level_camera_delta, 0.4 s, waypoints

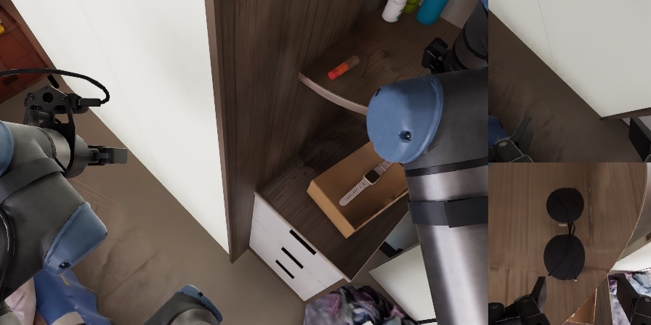R 379 465 396, 34 88 33, 67 2 -75, 68. L -275 581 320, 2 88 48, 100 -1 -1, 88. Camera 996, 1 88 47, 100 -2 0

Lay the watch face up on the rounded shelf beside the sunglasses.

R460550410512494495501
